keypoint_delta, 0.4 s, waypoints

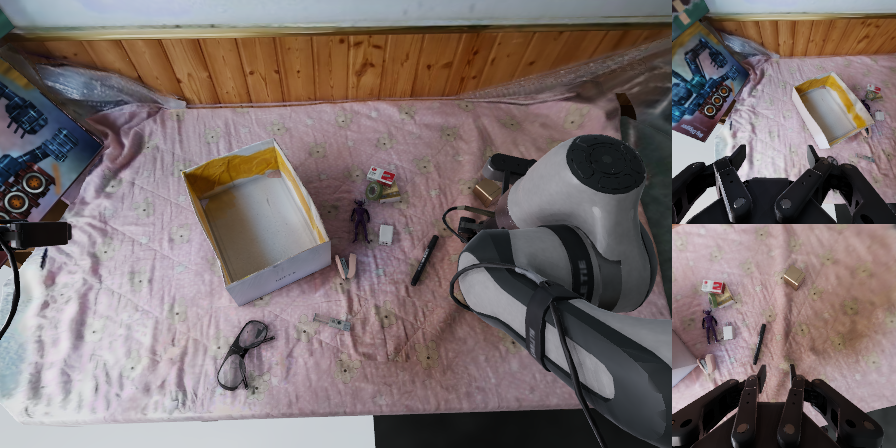R 266 641 301, 4 98 21, 96 2 -27, 38. L -391 460 236, 0 87 49, 100 0 0, 89. Camera 845, 0 88 48, 100 0 0

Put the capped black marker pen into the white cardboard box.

R443640581497505461480504442 L500500500504500500496500500
